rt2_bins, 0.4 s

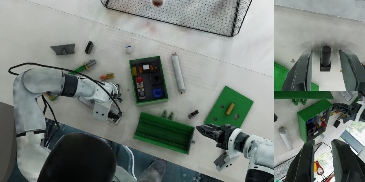R 239 -218 156, 17 77 -62, -45 62 65, 20. L 291 81 13, 30 -1 -95, 6 100 0, 29. Camera 83 -81 889, 26 10 -96, 33 -95 -1

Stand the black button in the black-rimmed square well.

0 128 128 128 128 128 128 196 129 129 128 128 127 129 255
